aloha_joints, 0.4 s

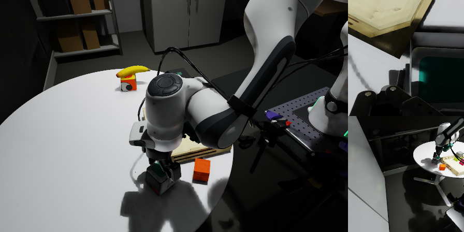R joints -9 41 4 -99 -7 141 -17, 678 -81 56, 0 0 -100, -30 96 0, 87. Camera 801 263 653, -31 -65 -70, -90 44 0
[-0.161, 0.723, 0.065, -1.726, -0.127, 2.459, -0.292, 0.99]

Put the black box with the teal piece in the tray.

[-0.157, 0.746, 0.060, -1.719, -0.130, 2.480, -0.288, 1.00]
